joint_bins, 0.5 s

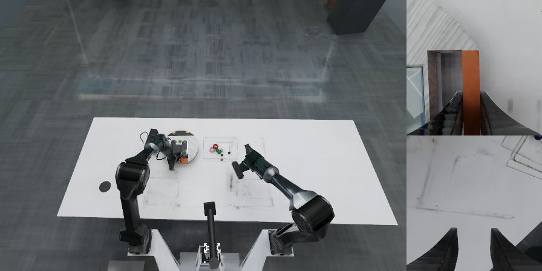R joints 32 87 -58 -30 54 -66, 316 -210 148, 40 -23 -89, 87 39 29, 30. L joints -10 116 -74 -26 50 94, 373 160 47, 2 -30 -95, -100 -1 -1, 13. Camera -110 8 1059, 53 2 -85, 1 -100 -2

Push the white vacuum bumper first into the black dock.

128 128 128 128 128 128 80 119 135 115 130 113 65 0
